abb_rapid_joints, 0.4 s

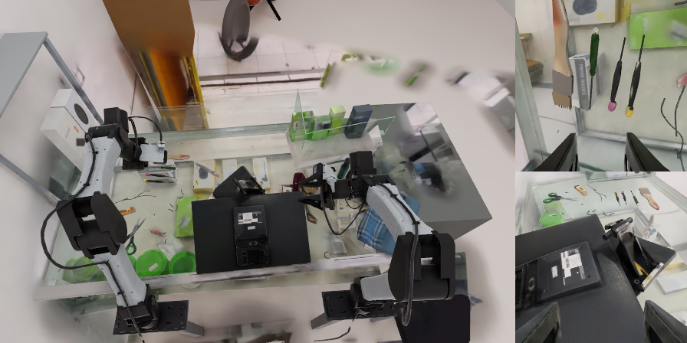R joints -1 83 54 -36 -67 -62, 293 -158 185, 18 92 -35, 98 -20 -2, 55. L joints 7 115 107 -63 7 98, 462 345 149, 34 -8 -94, -94 3 -34, 31. Camera -103 -3 937, 53 -3 -85, -6 -100 0
T_ROB_R: MoveAbsJ [-0.8,83.0,54.4,-36.3,-67.3,-61.9], vmax, fine, tool0;
T_ROB_R: g_MoveTo 55.1;
T_ROB_L: MoveAbsJ [6.9,115.3,106.9,-62.5,7.1,98.1], vmax, fine, tool0;
T_ROB_L: g_MoveTo 31.3;

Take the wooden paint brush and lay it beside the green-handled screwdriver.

T_ROB_R: g_MoveTo 56.5;
T_ROB_L: MoveAbsJ [7.1,114.5,106.5,-63.5,7.7,97.7], vmax, fine, tool0;
T_ROB_L: g_MoveTo 31.4;
